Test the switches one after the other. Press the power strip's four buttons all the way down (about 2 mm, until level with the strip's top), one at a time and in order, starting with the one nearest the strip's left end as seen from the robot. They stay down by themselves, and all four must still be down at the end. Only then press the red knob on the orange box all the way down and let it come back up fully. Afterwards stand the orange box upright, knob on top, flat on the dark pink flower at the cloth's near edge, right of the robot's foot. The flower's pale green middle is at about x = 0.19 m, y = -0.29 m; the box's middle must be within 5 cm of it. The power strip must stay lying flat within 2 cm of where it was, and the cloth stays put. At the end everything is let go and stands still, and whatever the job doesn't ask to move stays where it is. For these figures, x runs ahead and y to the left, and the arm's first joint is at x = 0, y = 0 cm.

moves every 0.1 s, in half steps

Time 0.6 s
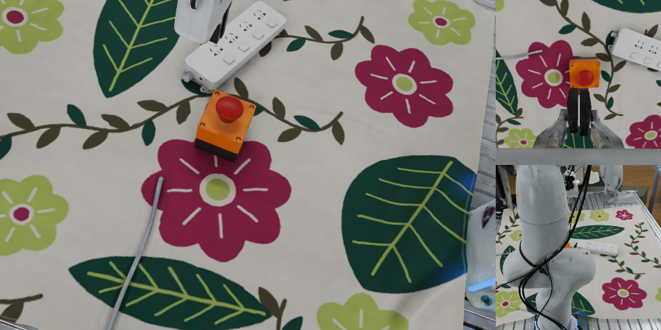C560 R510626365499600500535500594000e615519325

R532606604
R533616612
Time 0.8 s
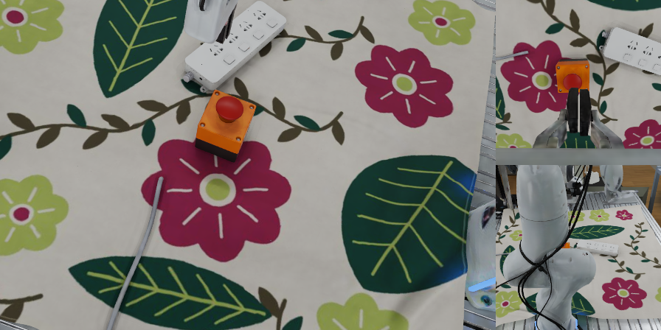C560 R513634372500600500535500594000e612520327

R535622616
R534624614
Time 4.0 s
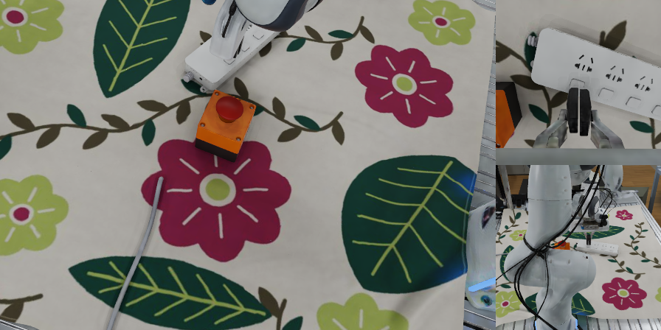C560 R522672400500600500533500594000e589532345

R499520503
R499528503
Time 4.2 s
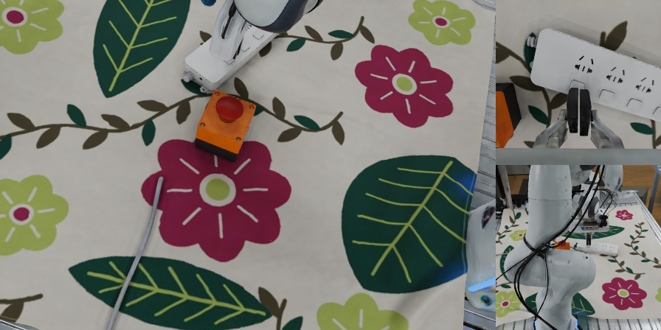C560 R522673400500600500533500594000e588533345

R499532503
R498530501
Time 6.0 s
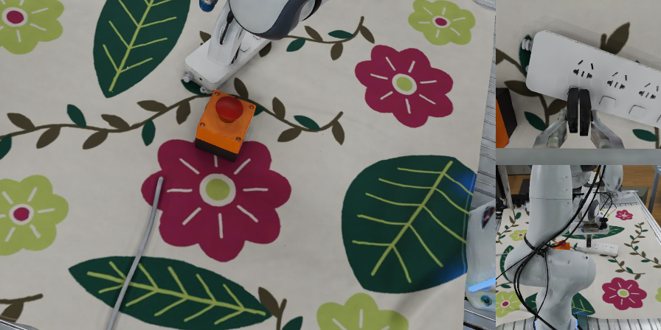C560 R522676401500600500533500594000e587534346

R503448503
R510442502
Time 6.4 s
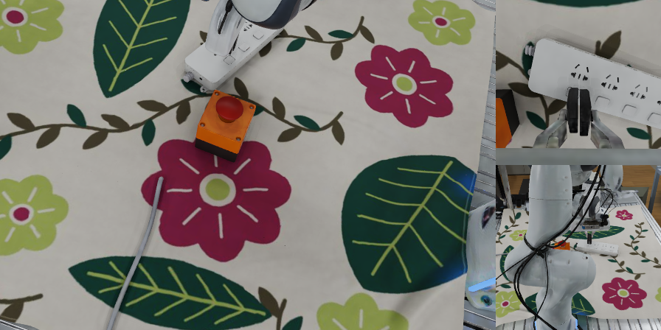C560 R520672403498600501534500594000e588533346

R554484535498500494500
R559498542498500494500
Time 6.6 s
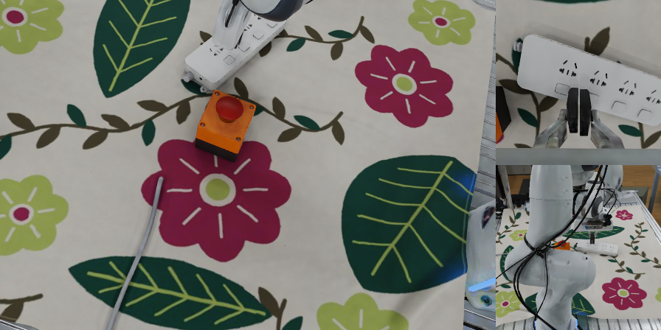C560 R523672406498600501534500594000e589533347

R549508529498500494500
R536516513498500494500
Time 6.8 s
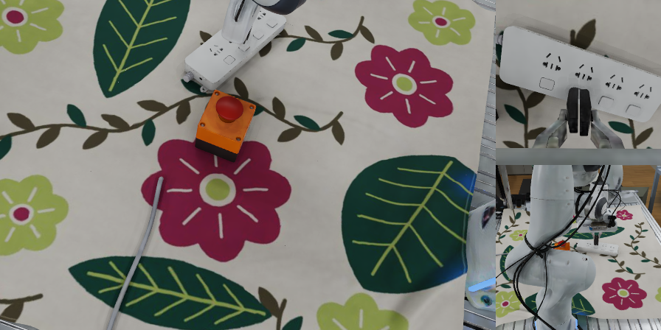C560 R527673409499600500534500594000e590533348

R521520498
R509522492
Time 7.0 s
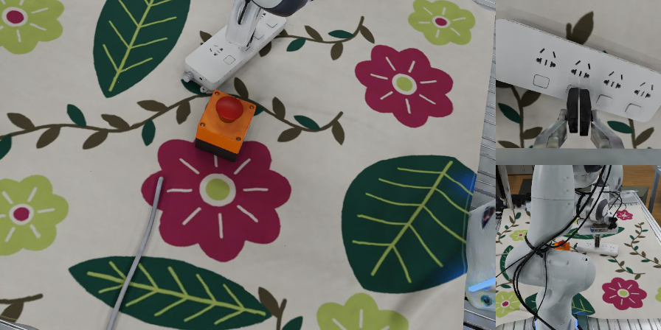C560 R528675409500600500534500594000e589534349

R504518494
R501514493
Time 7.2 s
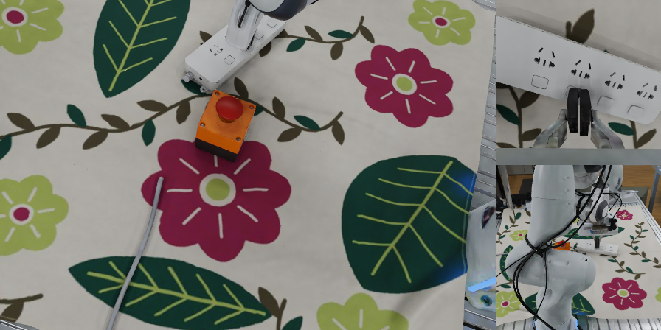C560 R528676409500600500534500594000e589534350

R499512494
R501510493
R501510493
R501510493
R501510493
R501510493
R501510493
R501510493
R501510493
R501510493
R501510493
R501510493
R501510493
R501484497
R500456500
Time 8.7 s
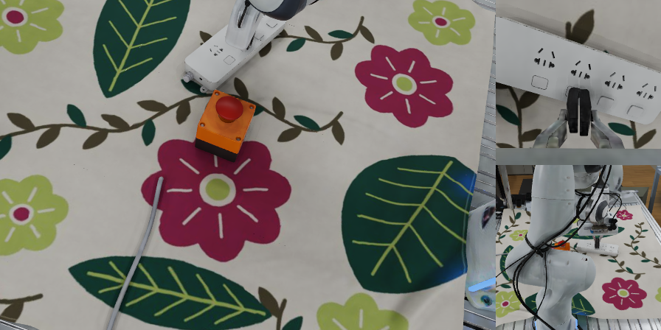C560 R528676409500600500534500594000e589534350

R503448503
R508440503
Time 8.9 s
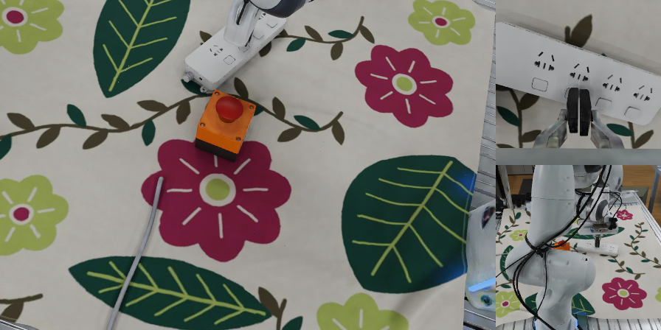C560 R527675410499600500534500594000e589534349

R523450512
R538462523
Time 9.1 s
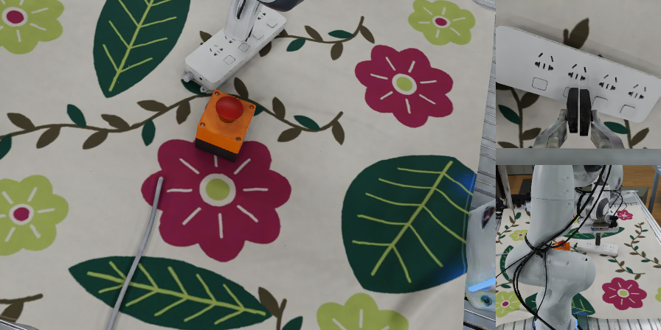C560 R527673411499600501534500594000e590533349

R551480532
R555494537
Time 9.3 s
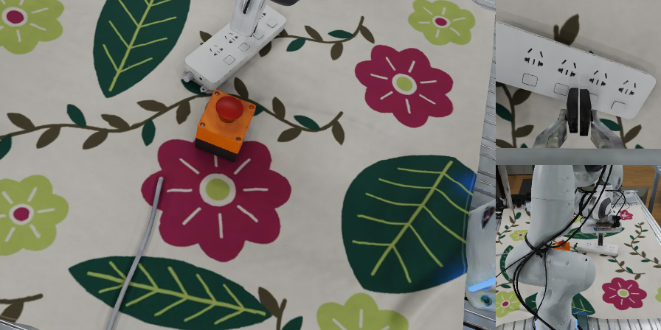C560 R530672414499600501534499594000e591533350

R547502528
R534512514
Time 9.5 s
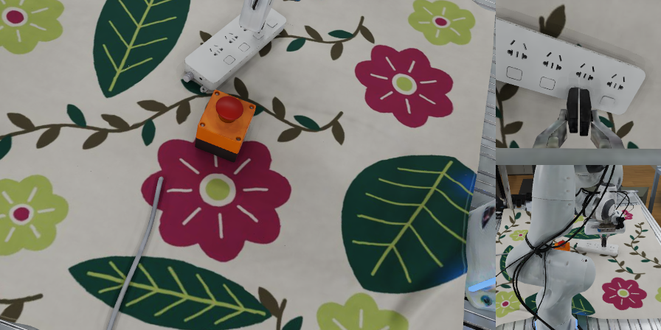C560 R533673417499600501534499594000e591534351

R519516503
R507518497
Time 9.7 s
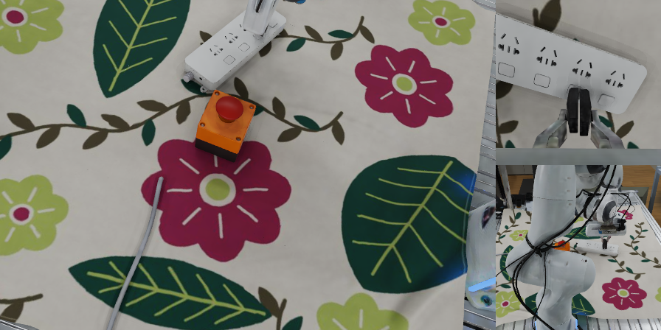C560 R535676417500600500534500594000e591534352

R501514497
R499512498
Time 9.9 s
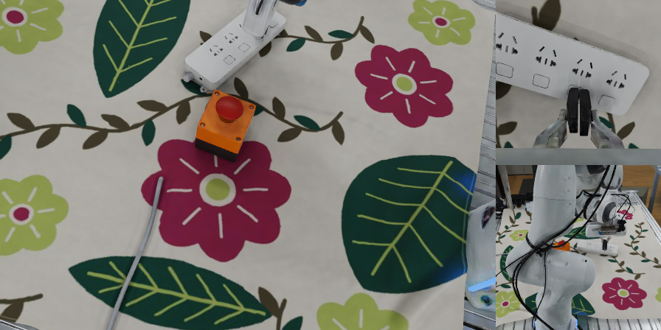C560 R535676417500600500534500594000e590535352

R499510498
R499510498
R499510498
R499510498
R499510498
R499510498
R499510498
R499510498
R499510498
R499510498
R499510498
R499510498
R499510498
R500484500
R500456500
R503448503
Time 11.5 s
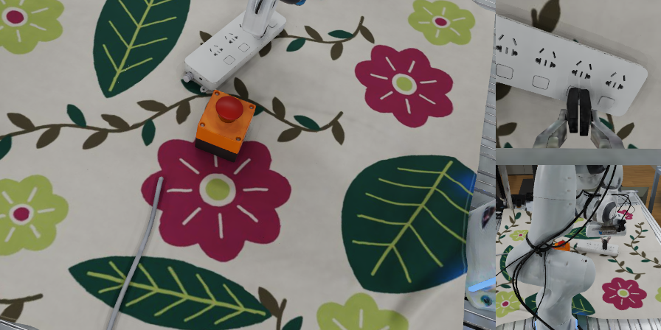C560 R534676418500600500534500594000e590535352

R508442503
R523450512
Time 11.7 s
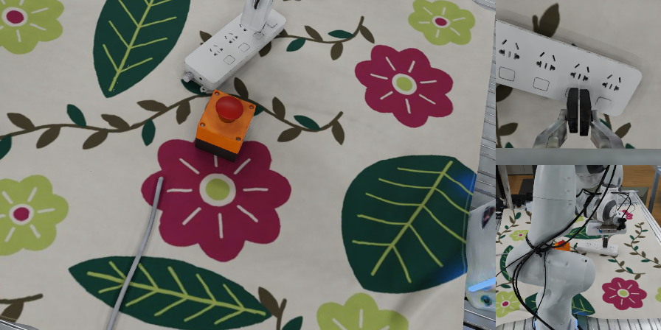C560 R534674419499600501534500594000e591534352

R539462525
R550480535
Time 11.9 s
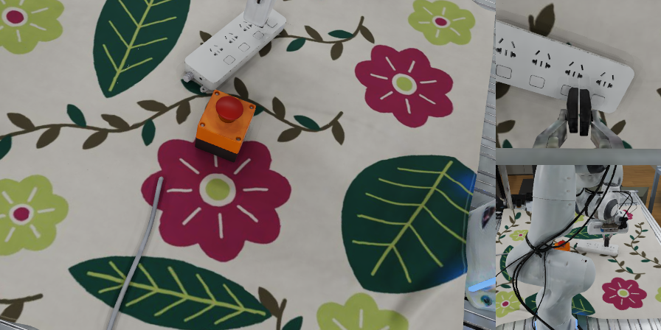C560 R535673421499600501534499594000e592534352

R555492542
R544502531
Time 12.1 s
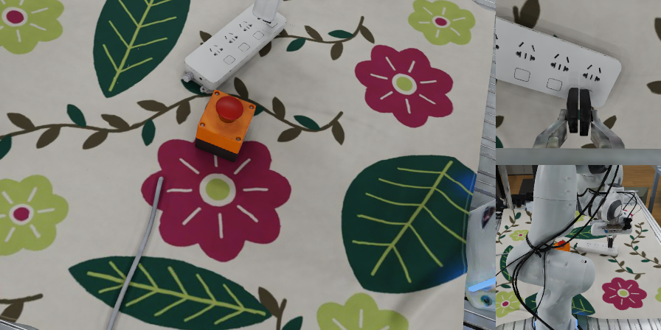C560 R539673424499600501534499594000e593534353

R528510519
R511516506
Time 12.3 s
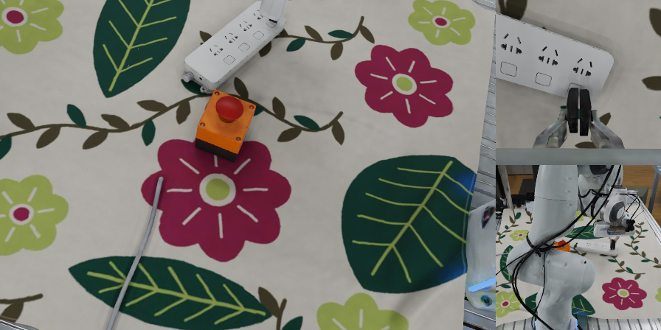C560 R541674425500600500534500594000e593535355

R503518501
R499514498
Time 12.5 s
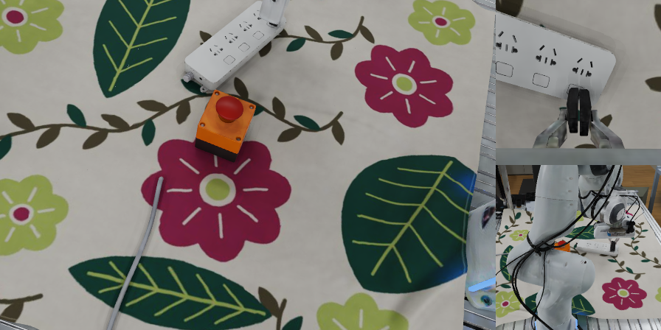C560 R542676425500600500534500594000e592535355

R497512499
R497510499
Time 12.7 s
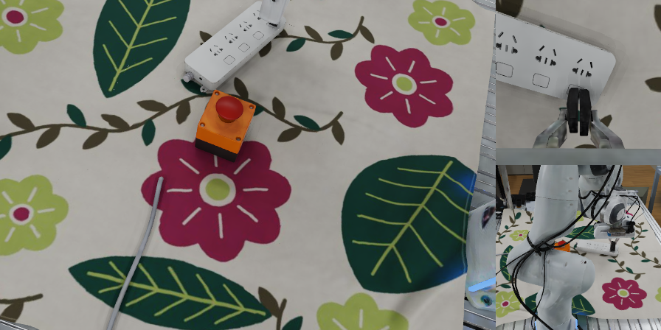C560 R542676425500600500534500594000e592535355

R497510499
R497510499
R497510499
R497510499
R497510499
R497510499
R497510499
R497510499
R497510499
R499510498
R499510498
R499510498
R499494498
R499478498
R499450498500504500500
R498420496499508498500
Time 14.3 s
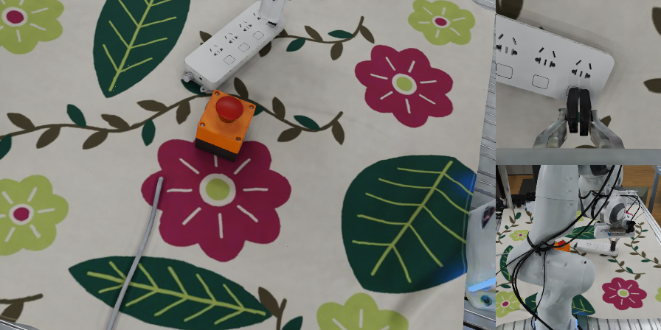C560 R541675426500600500534500594000e592535355

R498390486499512498535
R500368474497518497535
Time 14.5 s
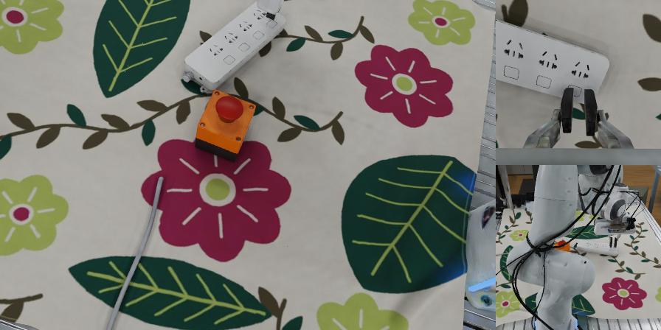C560 R540670426499600500536500593020e594533353

R499374452498520496524
R498386435498522496506
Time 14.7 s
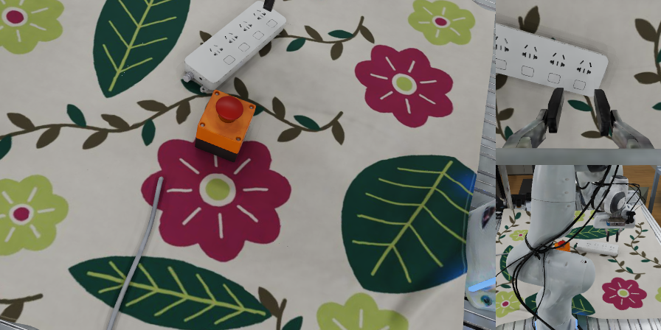C560 R537662425498600500540501592035e597530350

R496416404499524494500
R494442379499524494500
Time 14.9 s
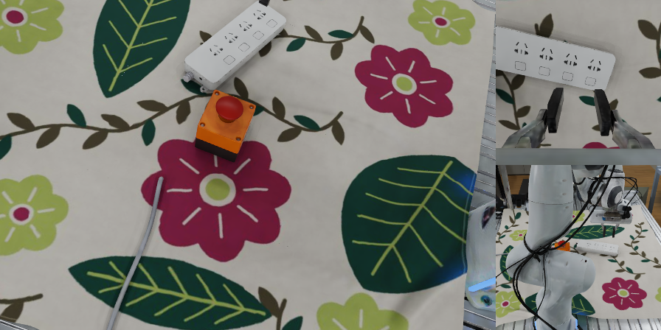C560 R535657420497600500544502590035e599528346

R488462351499526492500
R482472331499526494500
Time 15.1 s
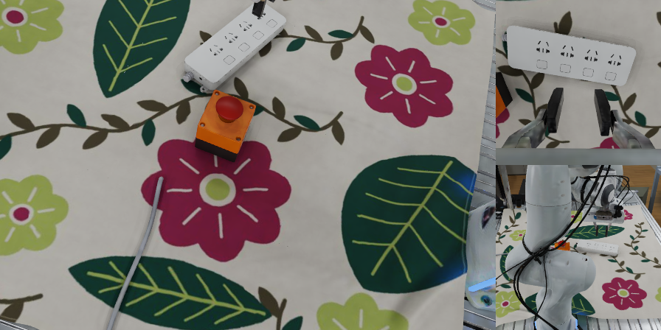C560 R531656410498600499549502587035e601526342

R478474322499526494500
R478474322502526495500
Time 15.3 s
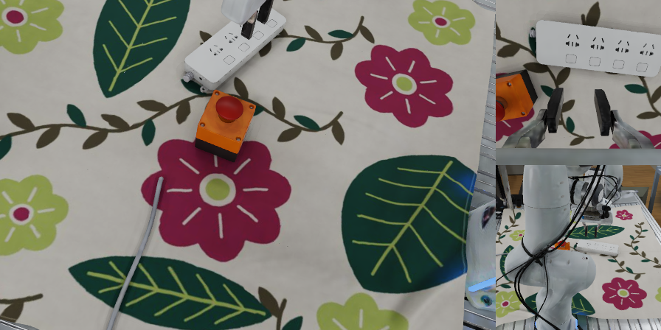C560 R527656397499600498554503584035e602524338

R480474337503526497500
R484476352506526498500
